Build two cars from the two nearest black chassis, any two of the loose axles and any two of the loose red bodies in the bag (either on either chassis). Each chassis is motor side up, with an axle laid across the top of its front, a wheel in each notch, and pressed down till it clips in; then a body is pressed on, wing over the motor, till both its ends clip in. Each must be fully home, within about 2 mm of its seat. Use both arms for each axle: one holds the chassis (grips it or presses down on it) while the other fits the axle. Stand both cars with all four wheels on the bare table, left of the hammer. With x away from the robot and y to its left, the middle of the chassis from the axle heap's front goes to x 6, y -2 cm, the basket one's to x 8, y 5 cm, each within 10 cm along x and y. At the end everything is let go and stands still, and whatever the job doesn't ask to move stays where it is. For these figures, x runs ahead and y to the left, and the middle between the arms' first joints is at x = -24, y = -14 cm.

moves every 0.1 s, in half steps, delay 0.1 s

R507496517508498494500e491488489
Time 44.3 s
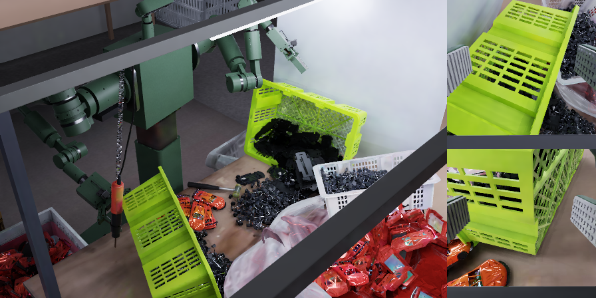C535 R424791558578535449439529426087e308721648 L582725706565564459476465409087e527732705

R521482565528490481500e466458463
R531470619551486469500e444424429
R521466651571486465500e439400404
R505464653583492469500e451396393
R492470625575498479500e468412404
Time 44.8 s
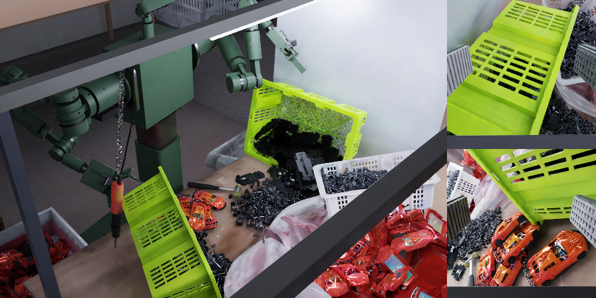C535 R429782588591532474459577451087e299707634 L582725706565564459476465409087e527732705

R489482577550500488500e484446436
R493494529519500497500e495478474
R499500506
hold
hold
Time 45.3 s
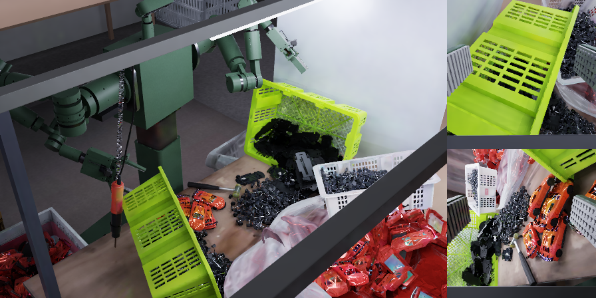C535 R428780597593532481463587469087e295697623 L582725706565564459476465409087e527732705

hold
Re498500494
R502498503499496498500e496504486
R507494507501490497500e492508474
R509494511499486496500e489514462
R511492512498484494500e487518451
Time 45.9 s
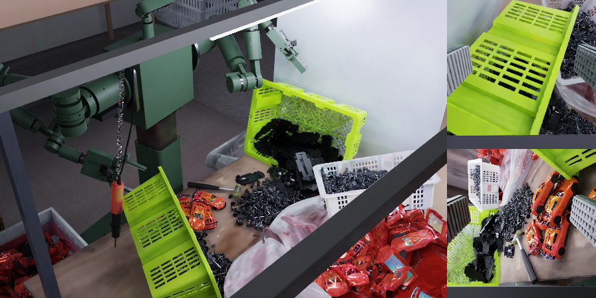C535 R429779599594530486467588466087e294699617 L582725706565564459476465409087e527732705

R513492516498480494500e488522438
R514490517498476494500e489524426
R515488519497474492500e492526416
R518488519494470492500e498526406
R517486518493468493500e504524397
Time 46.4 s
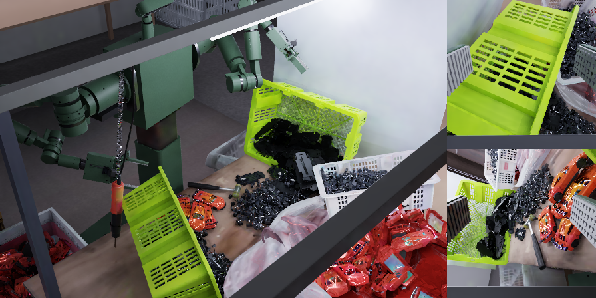C535 R434776604597523510483589457087e293705594 L582725706565564459476465409087e527732705

R517486518493466493500e512518391
R517486518491464494500e523516386
R515486516488462496500e533508382
R517486515486460497500e544500382
R516486513483460497500e554492383
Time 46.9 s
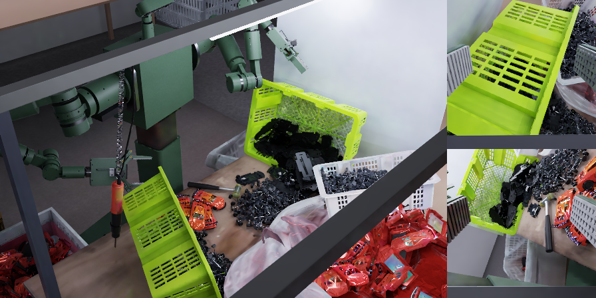C535 R437773608590522538501585448087e300707568 L582725706565564459476465409087e527732705

R518486512482460498500e565480388
R517486511480460499500e575468393
R517484508477460501500e583454404
R517486508475462502500e589442417
R519486507472462502500e595432430
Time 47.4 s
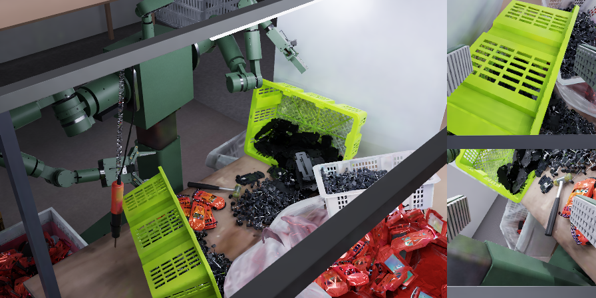C535 R442769610571532563523574436087e319697542 L582725706565564459476465409087e527732705

R518484505469464504500e596422446
R517486503467466505500e591416466
R516486506467468505500e594408479
R514488507466472506500e592402497
R515488504464474504500e586402515
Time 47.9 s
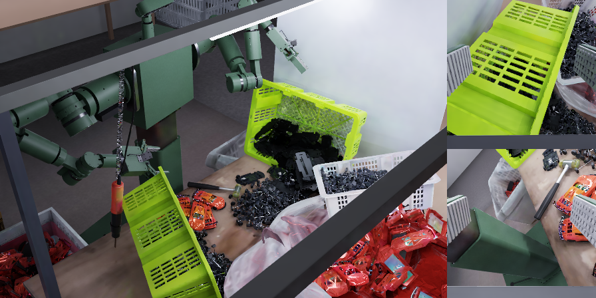C535 R446765612548555568540555427087e344675534 L582725706565564459476465409087e527732705

R512490504464476504500e581402528
R511492505466478506500e575406541
R511494505466480506500e570412552
R509498503464482504500e562418562
R507498503466484503500e552426568
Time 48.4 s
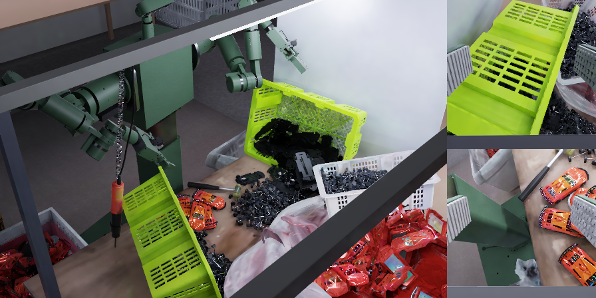C535 R449763613533578554553533421087e363652544 L582725706565564459476465409087e527732705

R504500502469486504500e545434571
R504502502472488504500e540442572
R503502501473490503500e533452572
R502502499475492502500e525460567
R502504499479494502500e521468561
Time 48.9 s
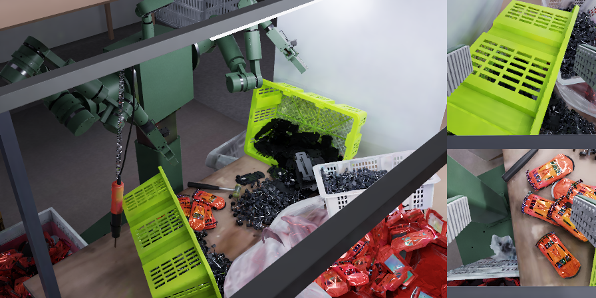C535 R450764613526590535560513421087e373637561 L582725706565564459476465409087e527732705

R500504500482496502500e520476552
R500504500487496502500e515482541
R500502500491496501500e511488531
Re505492518
Re503498508
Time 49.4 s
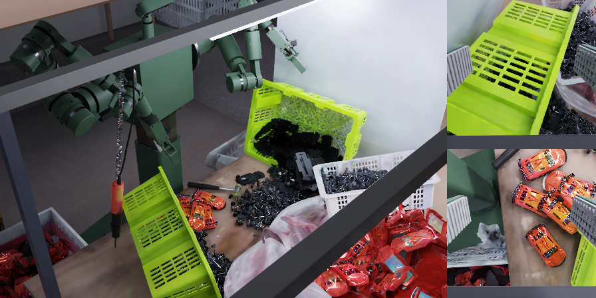C535 R450764612524594526562506422087e376632571 L582725706565564459476465409087e527732705

hold
hold
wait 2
R507506493498502501500e511498505
R524518472492506503500e537500509
R546532450487510506500e567504511
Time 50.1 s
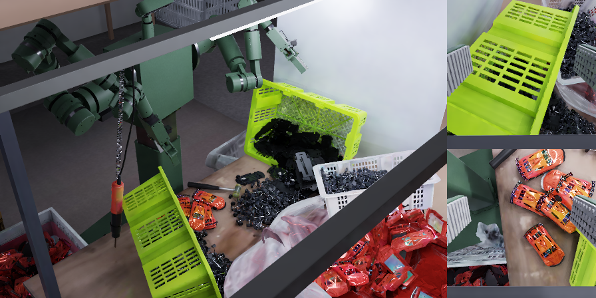C535 R453766610523595522560504420087e382633573 L582725706565564459476465409087e527732705

R568546436484514508500e598512514
R587558433478514507500e621524520
R603568442477514505500e635538526
R617576463481512503500e640554534
R624584492483508499500e637570541
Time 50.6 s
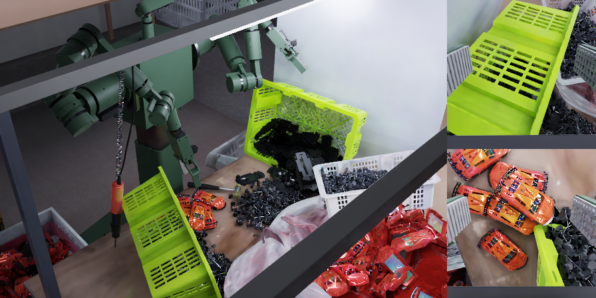C535 R478782594520598502548492413087e410641580 L582725706565564459476465409087e527732705

R628586526487504494500e629582546
R622586561494502492500e612588553
R610580586501502490500e594588555
R590570603503500491500e573582552
R571556604506500491500e555570547
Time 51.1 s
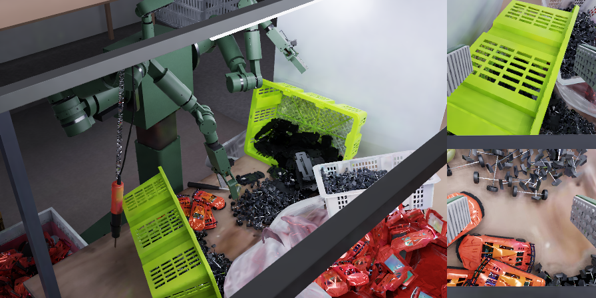C535 R510803610528596496544484412087e438660591 L582725706565564459476465409087e527732705

R550540587506500494500e536554536
R526522554505500497500e520532523
R508508523e506512508
hold
hold
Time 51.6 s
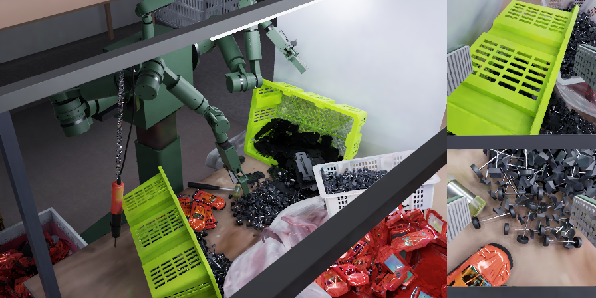C535 R517808622531595500543485411087e444669598 L582725706565564459476465409087e527732705

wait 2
L501498497e500500500
L502496489e500502500
L505492478504500499500e497506499
L506490465507500500500e497508499
L506490451507502500500e496510501
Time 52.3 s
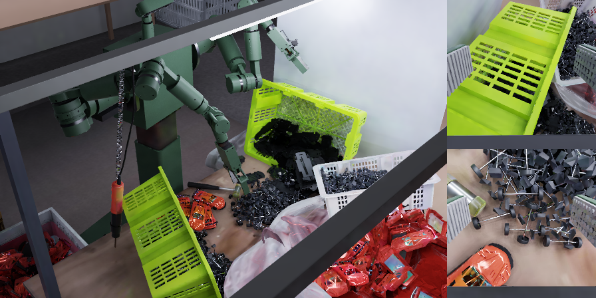C535 R517808622531595500543485411087e444669598 L583723701565565460477467408087e527733705

L502492438507502500500e494512499
L499496426510502501500e493514500
L494504415510502501500e493514500
L486512406510502501500e490516499
L478524402511502502500e490516499
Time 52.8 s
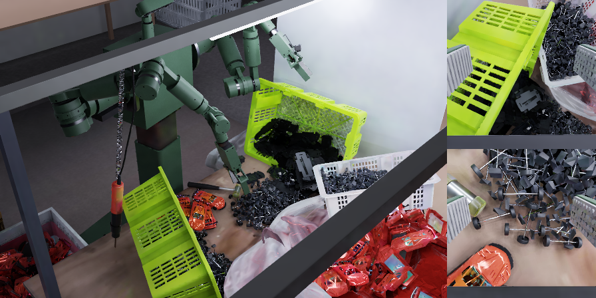C535 R517808622531595500543485411087e444669598 L582723680564568465475475406087e525737704

L470536397511500505500e490516499
L463550397511500505500e490516499
L455562403511500505500e488518501
L449574409512498507500e487516499
L446584418512498507500e487516499
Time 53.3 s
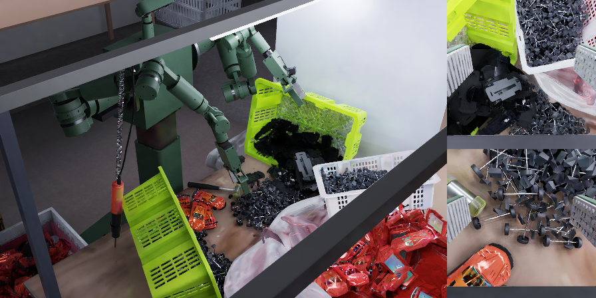C535 R517808622531595500543485411087e444669598 L572737652561574472477482404087e522741704

L445592431512496507500e486518500
L445596443510494508500e486516500
L447594456509494506500e488514501
L452590467509492503500e488512501
L458582477508492504500e489510498
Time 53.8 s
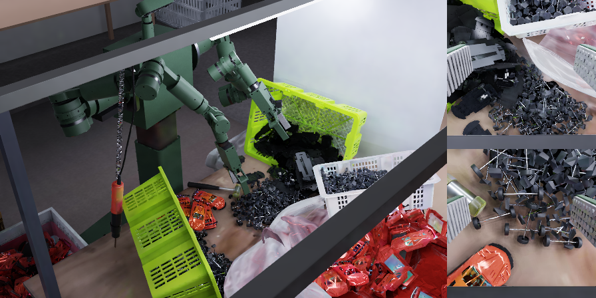C535 R517808622531595500543485411087e444669598 L557762638558580482484490402087e519745704

L464570485508492504500e490508499
L471558493507494503500e492506498
L481542496504496502500e496508501
L490524499e498504501
L496508501e498502501
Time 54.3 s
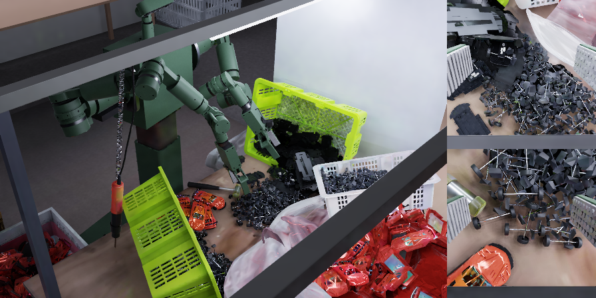C535 R517808622531595500543485411087e444669598 L551775635556582488489494401087e517746704

hold
hold
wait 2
L492514506499496506500e497506502
L470548520494484521500e488524511
L442584539491470537500e477546520
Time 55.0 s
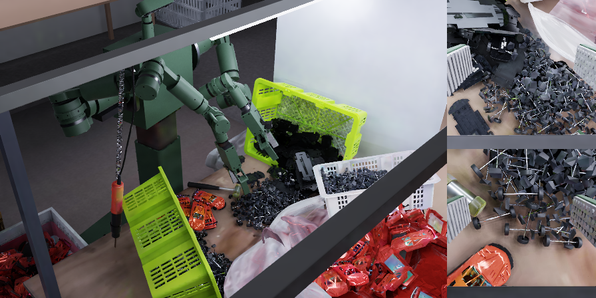C535 R517808622531595500543485411087e444669598 L548780637551585490495491401087e515750706

L417608555492460549500e468560528
L399612565494454552500e461566535
L395604570497450553500e456566539
L402586565500452548500e457558536
L420562553503462537500e464542529
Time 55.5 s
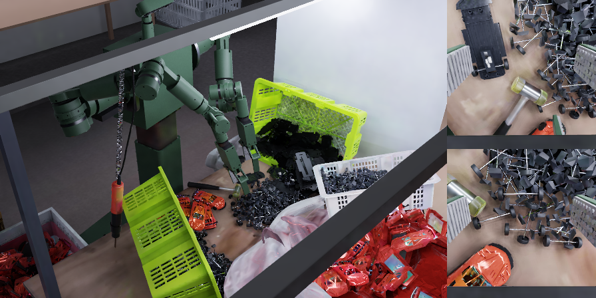C535 R517808622531595500543485411087e444669598 L522807654510600498542495410087e507764713

L450536533503478522500e477526520
L481514515501492509500e491510508
L497502502
hold
hold
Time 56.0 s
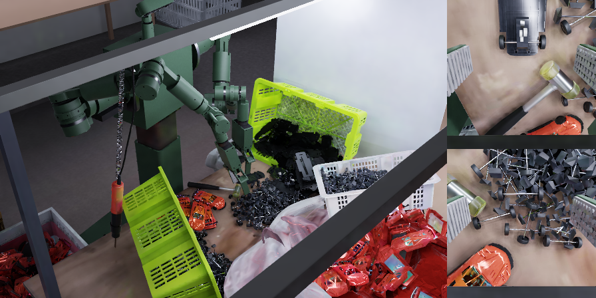C535 R517808622531595500543485411087e445670598 L516811658500600500551500414087e503769717

hold
R504512499500500500488 L501512502500500500489
R507522500500500500488 L501524502502500499489
R507524500498500501490 L501526502502500499491
R507522500 L501524502e517508515
R504512502 L501514502e519504511
R503510501500500500496 L504512502500500500496
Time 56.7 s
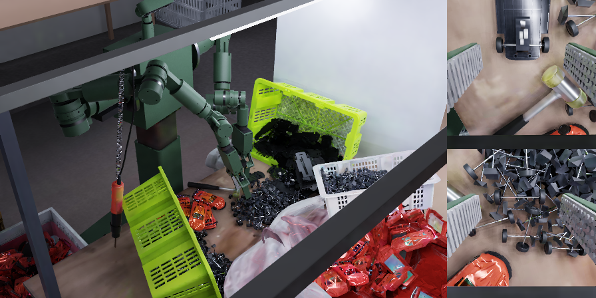C535 R518813622531595499543485411072e447674599 L516816659500600500551500414073e504770719

R504514499 L503516501
R506514501 L501516502
R506512501 L501514502
R504512499 L501514502
R502510499 L500510500
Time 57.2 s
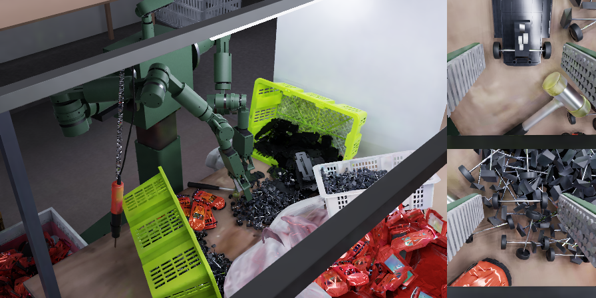C535 R520816622531595499543485411068e448677599 L517820659500600500551500414069e505772721

R502508499 L500508500
R503508501 L500510500
R503508501 L500510500e511502505
R503508501 L498508501e511500505
R502508499 L501508502
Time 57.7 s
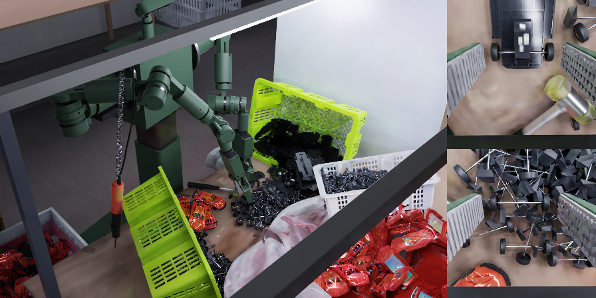C535 R520819622531595499543485411068e449679599 L516823659500600500551500414069e506772722

R500506500 L500506500
R500504500 L500506500
R503504501 L500506500
R503506501 L501506502
R500506500 L500506500
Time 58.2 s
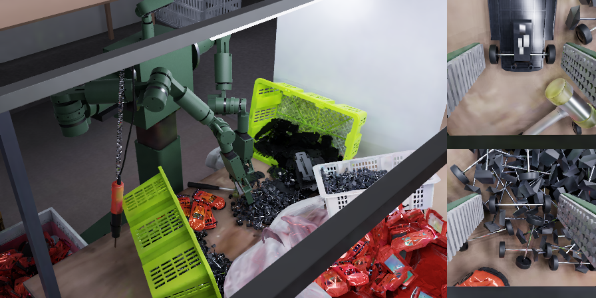C535 R521820622531595499543485411068e449680599 L517824659500600500551500414069e507773723

R500504500 L500504500
R502504499 L500504500
R502504499e502506489 L500504500
R502504499 L500504500
R503504501 L500506500
